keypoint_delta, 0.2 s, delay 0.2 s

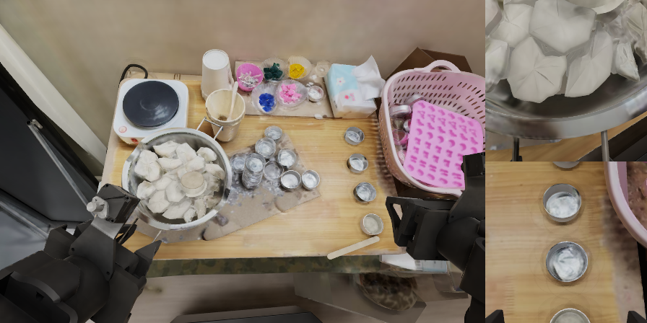R 282 376 98, 1 77 64, 100 0 -2, 57. L -102 356 40, 30 80 52, 87 0 -50, 36. Camera 511, 7 92 39, 100 -7 0

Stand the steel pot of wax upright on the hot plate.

R500500500496500500505500500 L501495499470497522532497486
